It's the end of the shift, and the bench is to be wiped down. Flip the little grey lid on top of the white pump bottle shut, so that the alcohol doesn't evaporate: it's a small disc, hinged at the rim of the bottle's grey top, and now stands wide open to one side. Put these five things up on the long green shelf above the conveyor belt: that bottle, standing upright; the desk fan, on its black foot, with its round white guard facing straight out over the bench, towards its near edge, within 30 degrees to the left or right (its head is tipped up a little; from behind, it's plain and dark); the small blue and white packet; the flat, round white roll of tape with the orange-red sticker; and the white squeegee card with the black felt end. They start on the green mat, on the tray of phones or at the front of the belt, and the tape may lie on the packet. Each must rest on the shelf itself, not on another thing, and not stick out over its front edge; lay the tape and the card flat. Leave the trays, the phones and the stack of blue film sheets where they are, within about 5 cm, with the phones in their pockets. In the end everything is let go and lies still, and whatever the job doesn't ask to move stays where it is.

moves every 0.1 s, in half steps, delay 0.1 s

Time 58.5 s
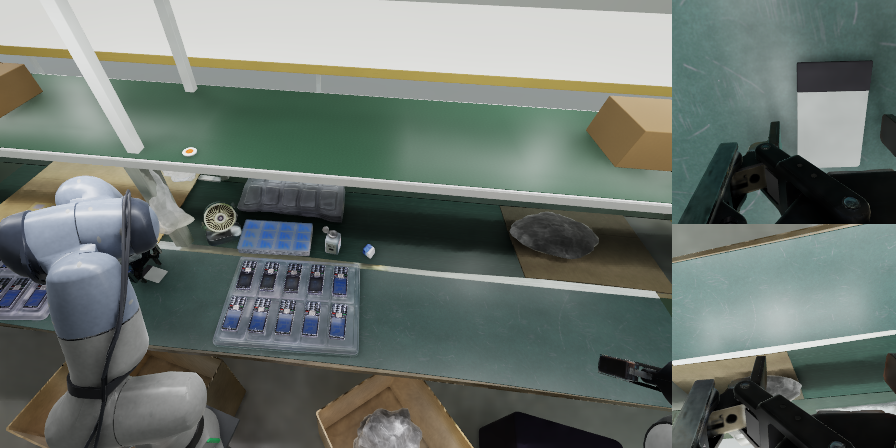C549 R636651297516588544405502530088e576609159 L335746405501600500526500596078e394606337

L496512503
L496506503
hold
hold
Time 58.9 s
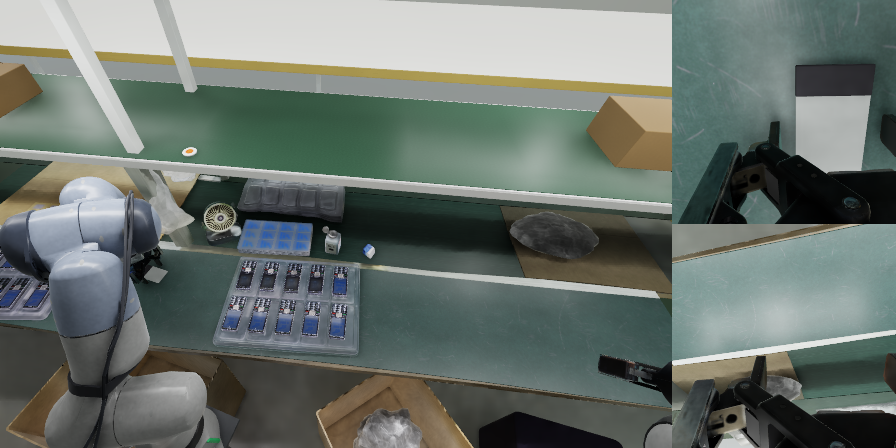C549 R636651297516588544405502530088e576609159 L335748406500600500526500597078e394607338

L500496500
L502496498
L502498498
L504498497
L504498497
L504498497
L504498497
L504498497
L504498497500500498460
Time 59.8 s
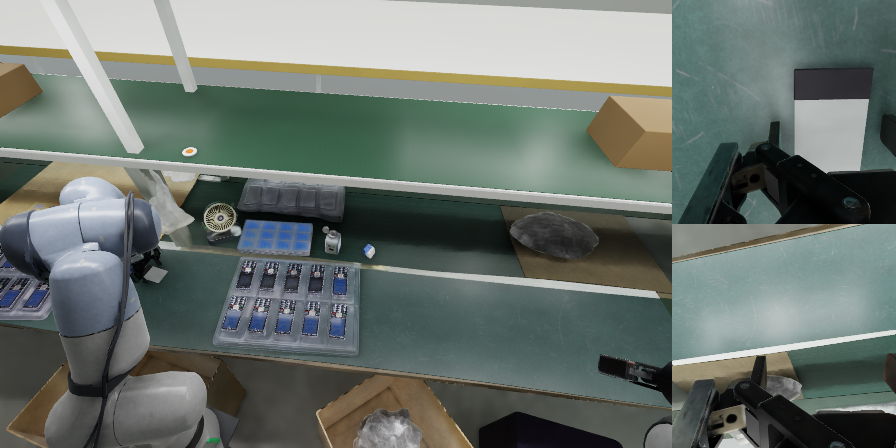C549 R636651297516588544405502530088e576609159 L335748406500600500526500597078e394607338

L504498497500500498460
L504498497500500498460
L504498497500500498460
L504502497500500498460
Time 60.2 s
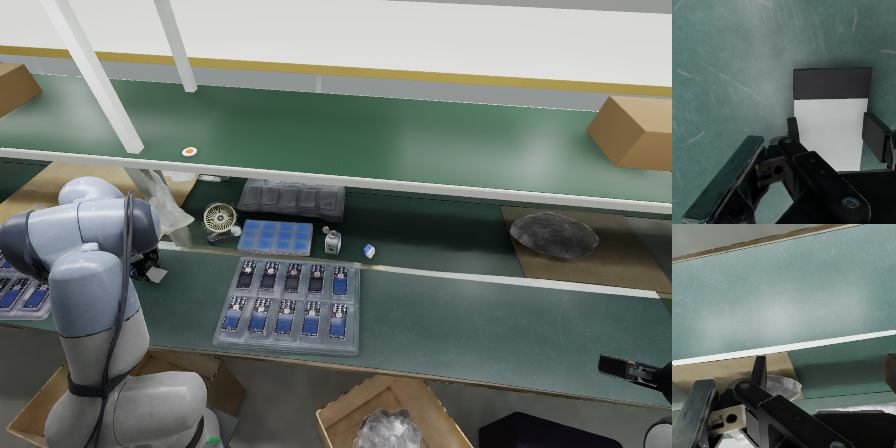C549 R636651297516588544405502530088e576609159 L335747406500600500526500597053e394607338

L504500497500500500460
L502500498500500500460
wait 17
L507480479
L510460460
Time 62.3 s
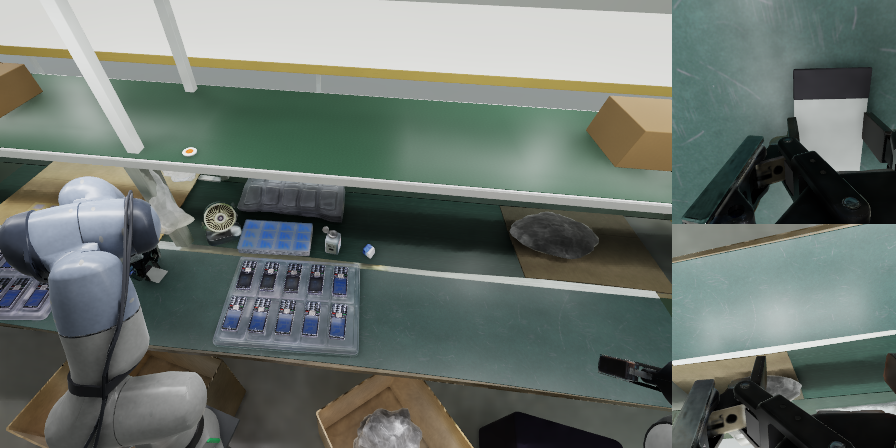C549 R636651297516588544405502530088e576609159 L335747405500600500526500597053e394605336

L529426441500496500490
L544390433502492500490
L574358440506482499490e537392357
L602338450508476497490e537390329
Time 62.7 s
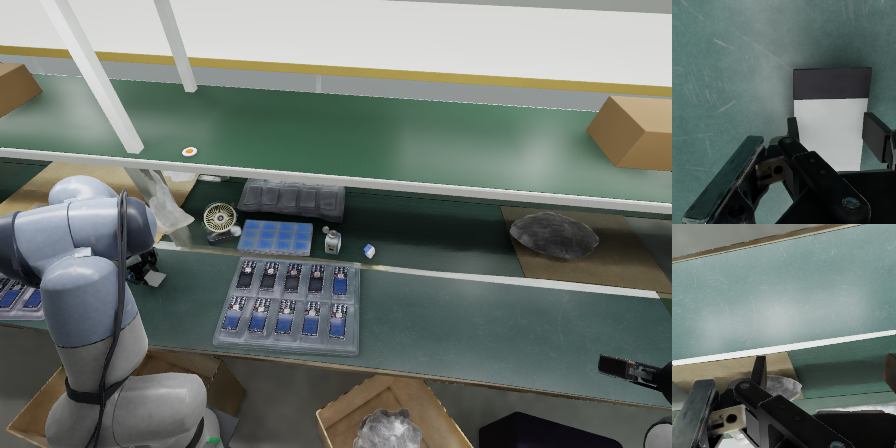C549 R636651297516588544405502530088e576609159 L340739397500600499522501597053e397598327

L621330455510470497490
L625330459509468495490
L623334459507468495490
L619338460508468497490
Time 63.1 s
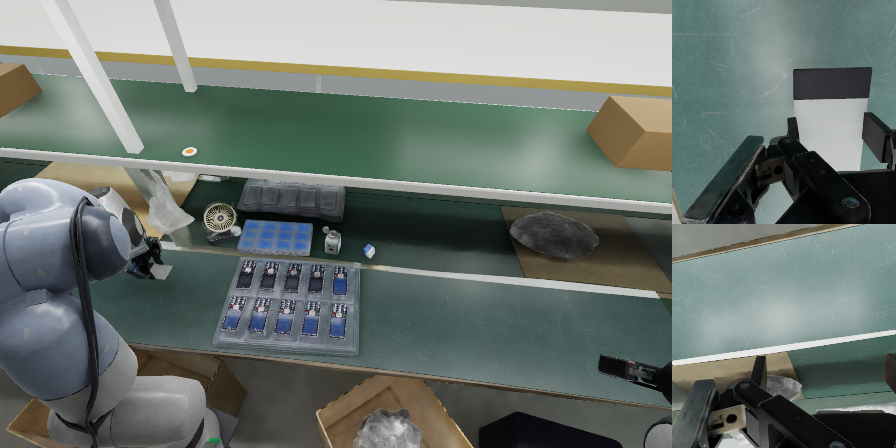C549 R636651297516588544405502530088e576609159 L358717391502600501507499600053e401586304

L614340462508466497490
L612340467508466499490
L610338467508466499490
L609338469506466499490
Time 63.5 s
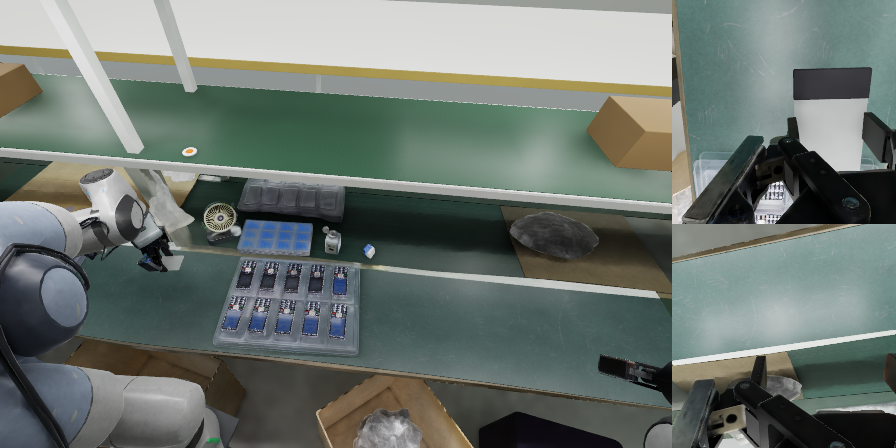C549 R636651297516588544405502530088e576609159 L377696385505600502490498599053e403582279

L607338470506466501490
L605340470506464501490
L605340472506464501490
L607338473506464499490
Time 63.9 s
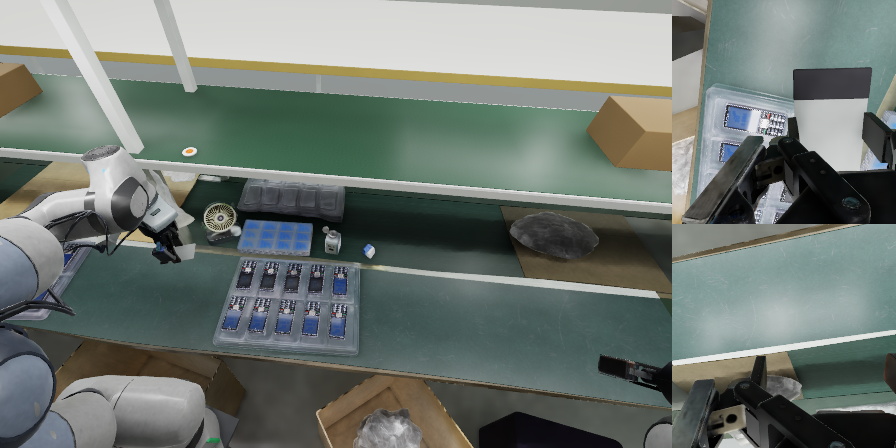C549 R636651297516588544405502530088e576609159 L393678380505600503475498597053e405584263

L612332479506462497490
L619330482505462495490
L623330483505462495490
L625330485505464493490e507508481
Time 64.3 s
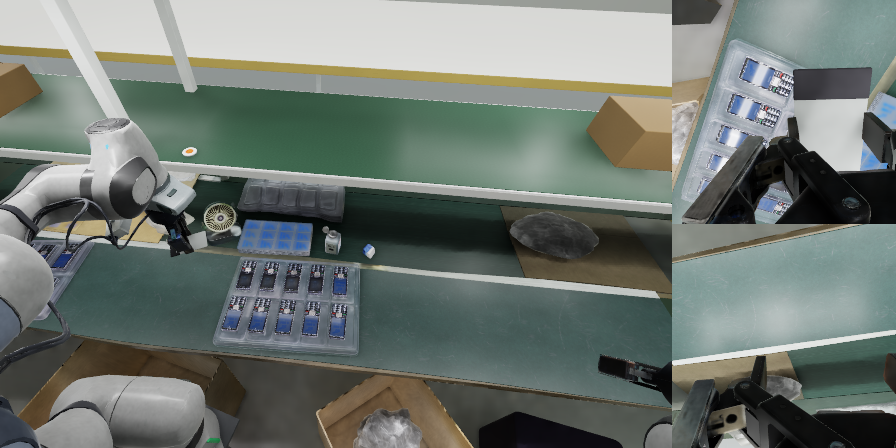C549 R636651297516588544405502530088e576609159 L411655373503600505456496590053e408587250

L625332487505462493490e508500499
L628332491505462491490
L626350527503460491490
L623370562503458491490
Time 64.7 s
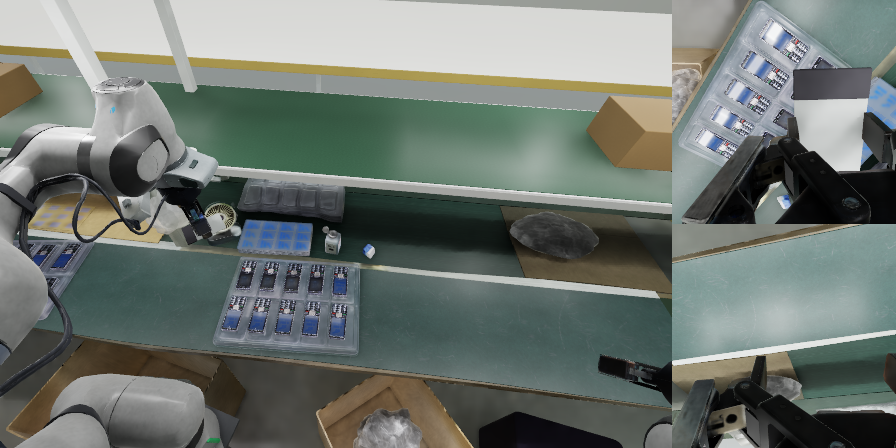C549 R636651297516588544405502530088e576609159 L428635369503600509439495579053e410588249

L605410607501462492490
L589446644497464490490
L575472671494468489490
L569484686494468489490
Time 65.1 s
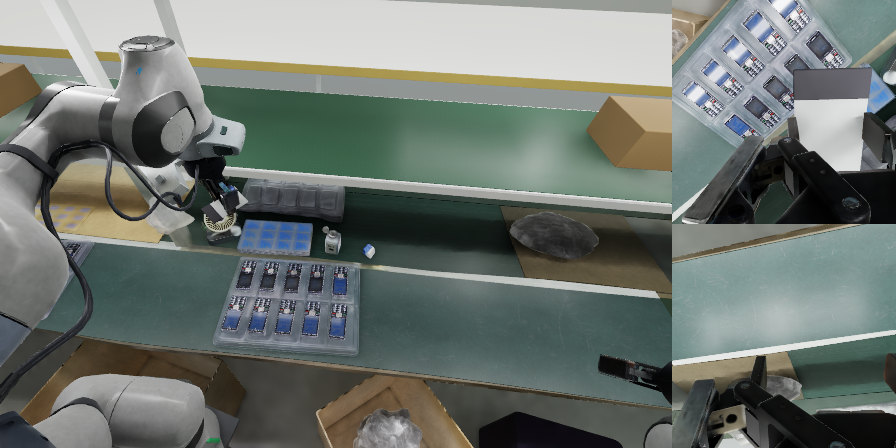C549 R636651297516588544405502530088e576609159 L441626380501599512425493566053e413585259

L567486688496468488490
L567482686498468490490
L562478683503468491490
L558476681503468493490
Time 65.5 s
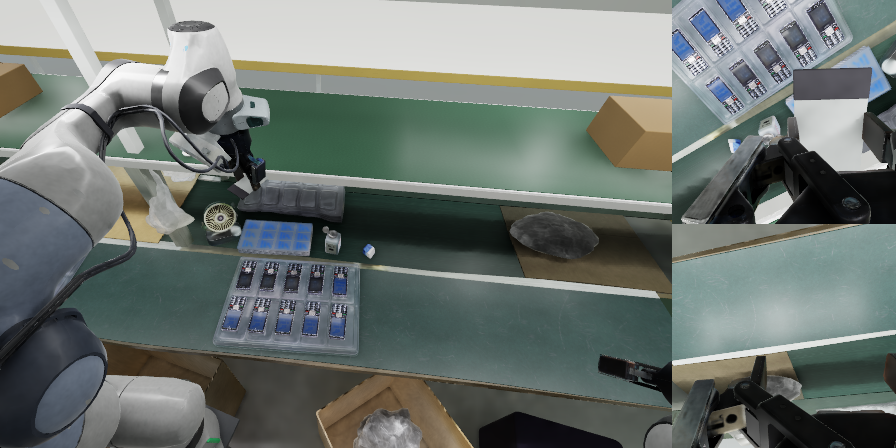C549 R636651297516588544405502530088e576609159 L450628401504599510416498554053e415582281

L554476682505468495490
L554478684505468495490
L551488676503468495490
L552498668499470496490
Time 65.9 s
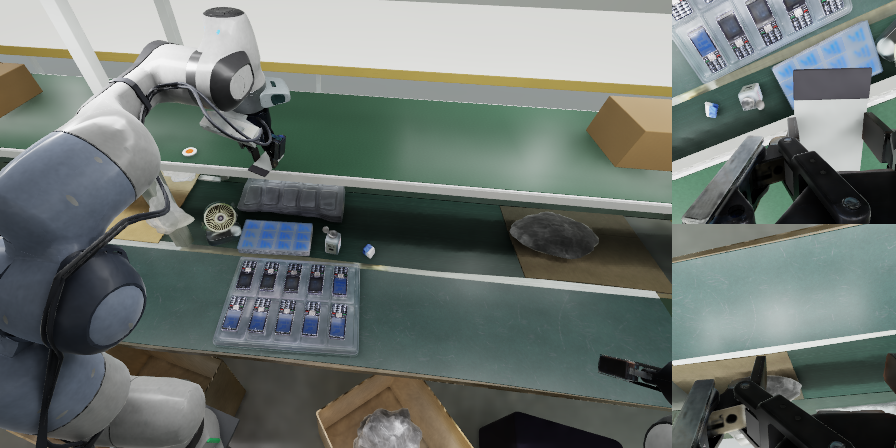C549 R636651297516588544405502530088e576609159 L457627422503599513408498540053e418585303

L538520628490478500490
L526538593482486503490
L514538563482492503490
L505532546486494502490
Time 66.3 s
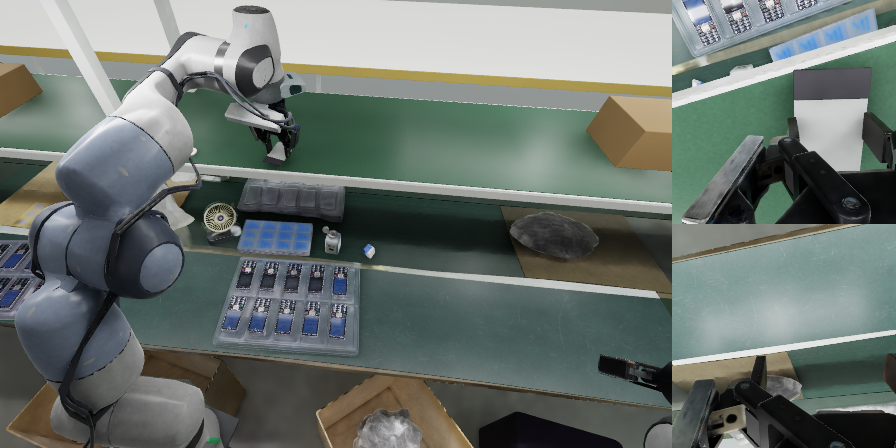C549 R636651297516588544405502530088e576609159 L462634434501600505405499533053e420592321

L500518536492496501490
L496508529494496501490
L496500525
L496500525
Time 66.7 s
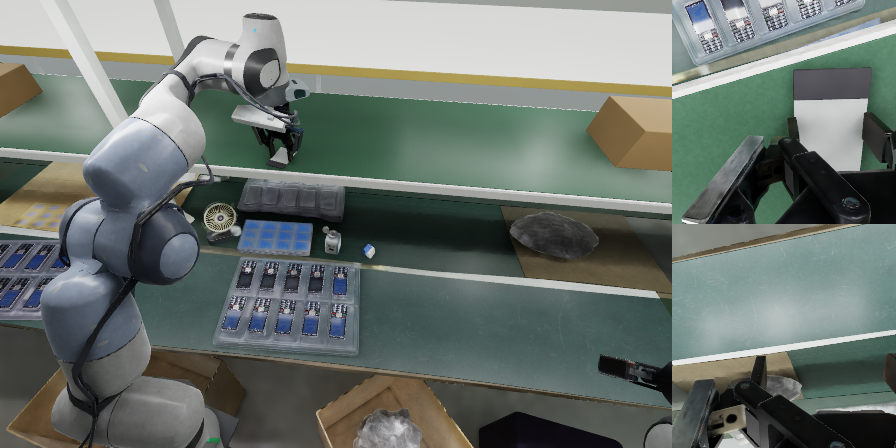C549 R636651297516588544405502530088e576609159 L462637435500600500405500532053e422596327

L498500527
L498500527
L498500527
L498500527
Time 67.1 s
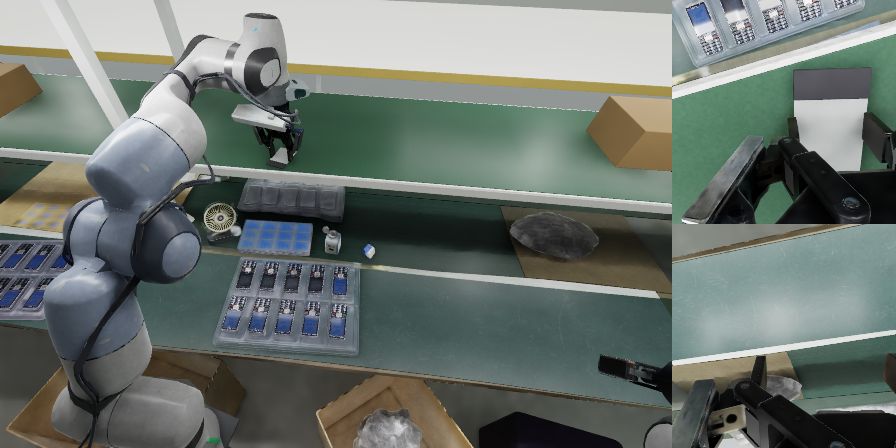C549 R636651297516588544405502530088e576609159 L462637435500600499405500532053e422597328

L498500527
L498500525
L499500520
L500500514
